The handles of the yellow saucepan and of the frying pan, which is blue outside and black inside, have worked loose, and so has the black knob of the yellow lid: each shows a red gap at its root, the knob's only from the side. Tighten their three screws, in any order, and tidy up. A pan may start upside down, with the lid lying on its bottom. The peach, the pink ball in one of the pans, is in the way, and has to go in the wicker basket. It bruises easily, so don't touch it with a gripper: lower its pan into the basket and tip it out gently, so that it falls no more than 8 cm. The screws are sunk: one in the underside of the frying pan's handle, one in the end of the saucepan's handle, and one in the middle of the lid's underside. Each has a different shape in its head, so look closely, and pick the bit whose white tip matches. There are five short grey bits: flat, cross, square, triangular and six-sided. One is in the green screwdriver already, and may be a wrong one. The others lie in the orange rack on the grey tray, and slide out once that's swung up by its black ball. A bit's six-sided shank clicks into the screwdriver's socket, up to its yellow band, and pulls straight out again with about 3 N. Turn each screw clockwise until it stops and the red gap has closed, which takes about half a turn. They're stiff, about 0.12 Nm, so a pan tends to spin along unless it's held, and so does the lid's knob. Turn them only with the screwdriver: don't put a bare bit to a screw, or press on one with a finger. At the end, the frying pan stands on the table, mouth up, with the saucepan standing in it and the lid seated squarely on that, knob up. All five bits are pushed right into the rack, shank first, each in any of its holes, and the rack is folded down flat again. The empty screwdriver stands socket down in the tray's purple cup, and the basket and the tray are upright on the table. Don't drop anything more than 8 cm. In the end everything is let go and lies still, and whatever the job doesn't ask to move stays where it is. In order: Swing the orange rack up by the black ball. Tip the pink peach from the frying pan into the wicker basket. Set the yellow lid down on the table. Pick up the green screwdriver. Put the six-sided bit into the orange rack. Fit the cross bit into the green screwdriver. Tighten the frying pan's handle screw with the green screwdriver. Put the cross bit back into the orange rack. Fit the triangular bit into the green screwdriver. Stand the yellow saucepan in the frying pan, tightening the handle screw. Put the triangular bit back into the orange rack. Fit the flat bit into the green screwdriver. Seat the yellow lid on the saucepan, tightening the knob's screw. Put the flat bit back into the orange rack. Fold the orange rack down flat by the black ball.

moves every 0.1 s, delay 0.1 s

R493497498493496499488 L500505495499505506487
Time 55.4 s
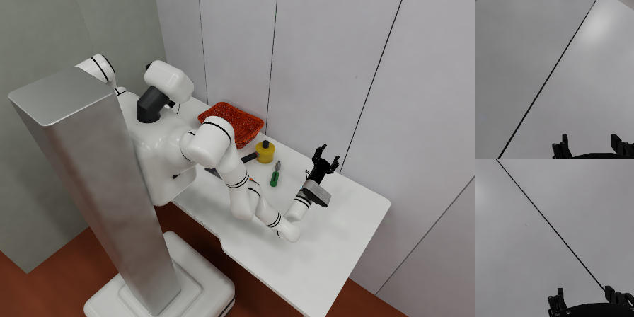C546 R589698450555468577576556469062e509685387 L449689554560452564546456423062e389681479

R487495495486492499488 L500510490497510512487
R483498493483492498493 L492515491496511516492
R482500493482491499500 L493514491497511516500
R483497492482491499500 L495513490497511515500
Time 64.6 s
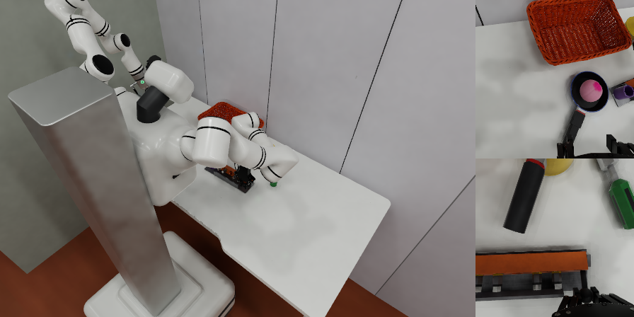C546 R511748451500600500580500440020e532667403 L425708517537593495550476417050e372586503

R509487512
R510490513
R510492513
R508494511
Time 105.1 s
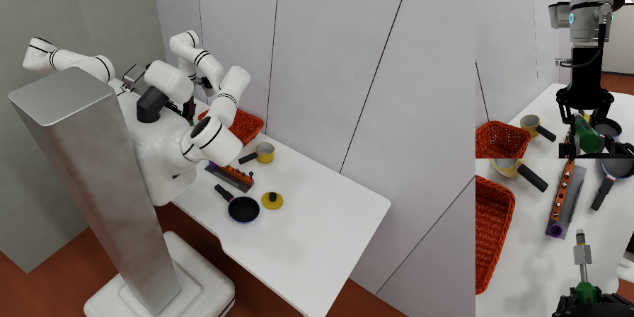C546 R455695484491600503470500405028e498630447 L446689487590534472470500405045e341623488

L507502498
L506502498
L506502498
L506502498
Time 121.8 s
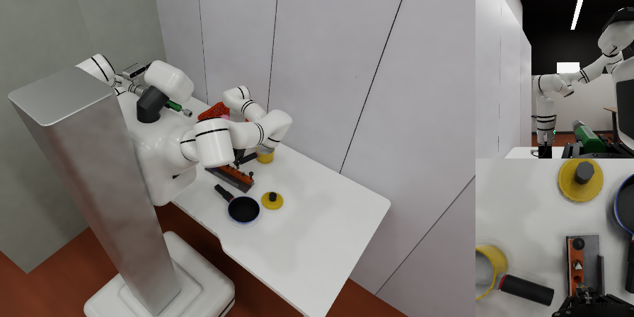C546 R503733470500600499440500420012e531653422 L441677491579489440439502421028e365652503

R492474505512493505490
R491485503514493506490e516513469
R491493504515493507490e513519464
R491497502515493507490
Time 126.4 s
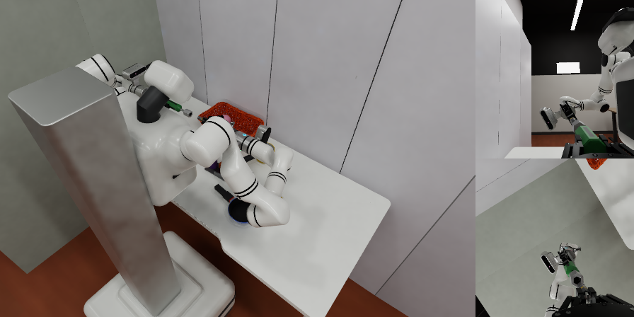C546 R468677469421500562469587461012e520677366 L441677491579489440439501421028e366651504

R485500510500503500490
R492500504
R498500501
hold
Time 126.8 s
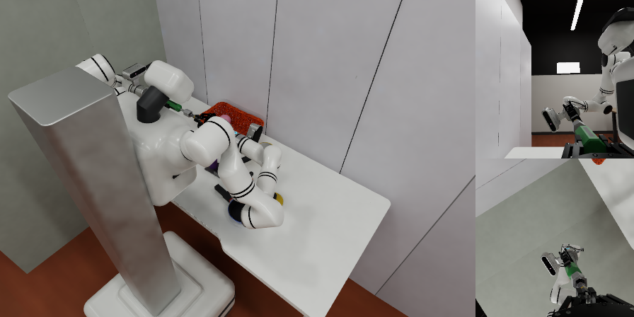C546 R465677472423500564469587462012e517678367 L441677491579489440439501421028e366651504

hold
R496501503
R493501506
R491500506
R492499506
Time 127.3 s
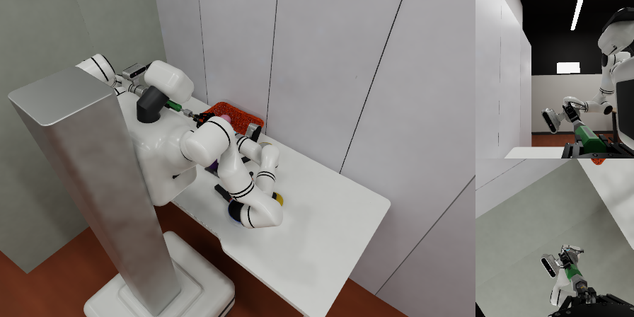C546 R462677474423500564468587462012e517679368 L441677491579489440439501421028e366651504

R493499505
R494499504
R494499504
R493499505
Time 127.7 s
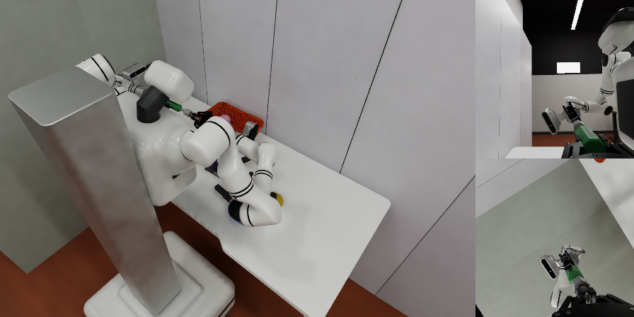C546 R461677476423500564468587462012e516680369 L441677491579489440439502420028e366651504

R495499503
R496499501
R497499500 L500499498
R497499500 L500500498
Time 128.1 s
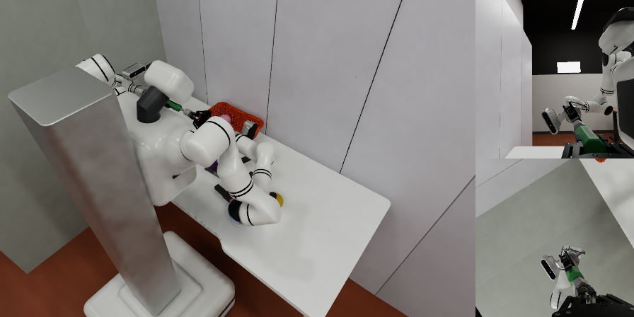C546 R460677476423500564468587462012e516680370 L441677492579489440440502420028e365651504

R497499500
R497499500
R498499500
R498499500
R497499500
R497499500 L500500498
R498499500 L500500498
R498499500 L501500498
R497499500 L501500498
R497499500 L500499498
R498499500500500501530 L500499498
R498499500500500501530 L500500498
R498499500500500500523
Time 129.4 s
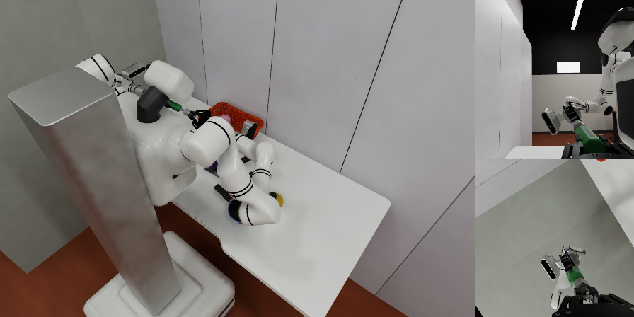C546 R459677477423500564468587462035e516680370 L441677491579489440439502421028e365651504

R500500500500500500505
hold
hold
hold
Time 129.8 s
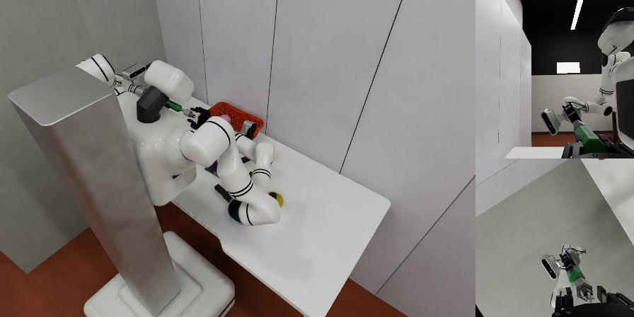C546 R459677477423500564468587462040e516680369 L441677491579489440439501421028e365651504

R512502490500499499507
R524504481501498497507
R529507480500498496500
R519512483501493492500
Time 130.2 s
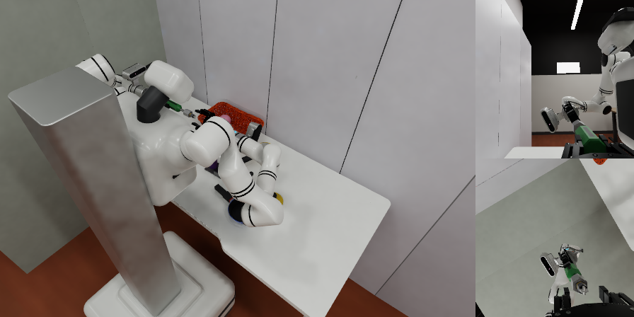C546 R467678471422501562472588462046e520678369 L441677491579489440439501421028e365651504

R512517486503489487500
R508517489504487486500
R507518490504487486500
R507518491504487485500
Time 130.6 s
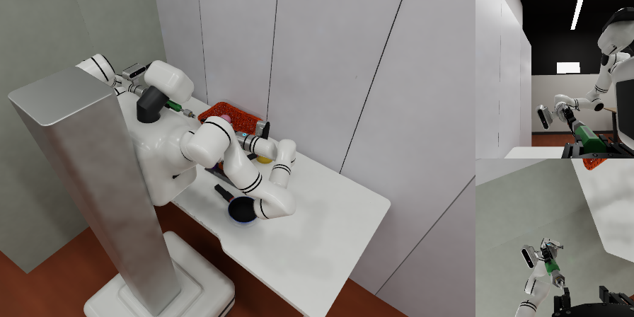C546 R471685465414514549495593464046e528673374 L441677491579489440439502421028e365651504

R507519491504487485500
R507518491505488485500
R507519491504488485500
R508519491504487485500
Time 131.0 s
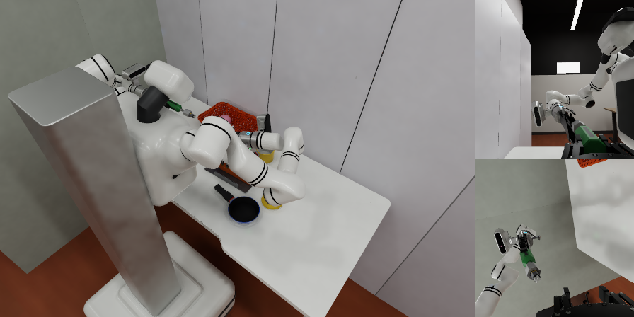C546 R473693461411530535521594472046e534668382 L441677491579489440439502421028e365651504

R508519491504487485500
R508519491504487485500
R508519491504488485500
R508518492504488485500
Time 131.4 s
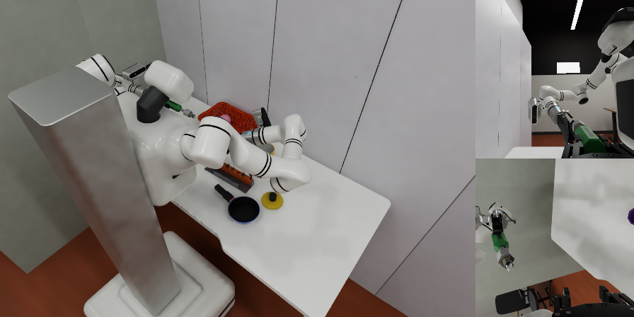C546 R476701458414547521544588483046e539664389 L441677491579489440439502421028e365651504

R508518491504487485500
R508518491504487485500
R508518491504487485500
R508519492505487485500
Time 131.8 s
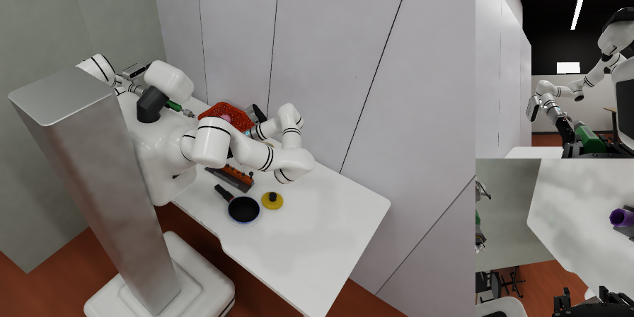C546 R479709454423563509564577498046e541660394 L441677491579489440439502421028e365651504

R509518492505488485500
R509518492504488485500
R509518493504487485500
R509518493505487485500
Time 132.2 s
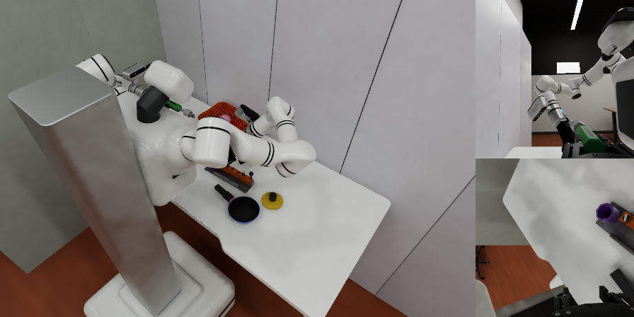C546 R483718449440580499578559518046e542657398 L441677491579489440439502421028e365651504

R508518493505488486500
R509518493504488486500
R509518493504488485500
R507517493505487486500
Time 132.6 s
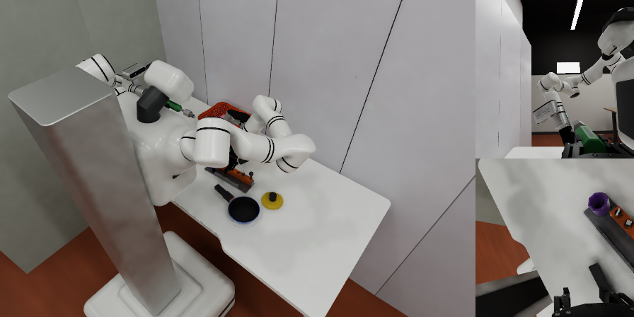C546 R486725446456590495584543533046e542655401 L441677491579489440439502421028e365651504

R507517493505487486500
R507517494505488486500
R507517494505487486500
R506516495504488487500
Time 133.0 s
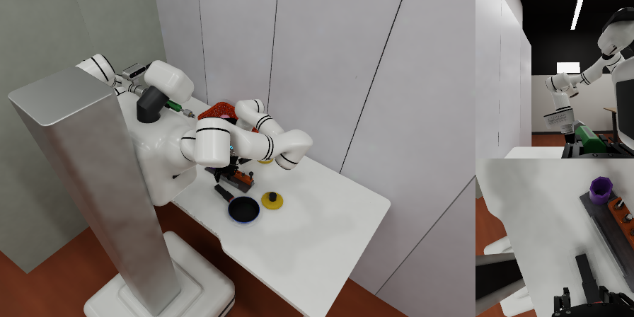C546 R490733442476597495583523551046e540656404 L441677491579489440439502421028e365651504

R505513496504490489500e492508508
R504510497504492491500e492508505
R501506498502496495500
R501504498501497497500
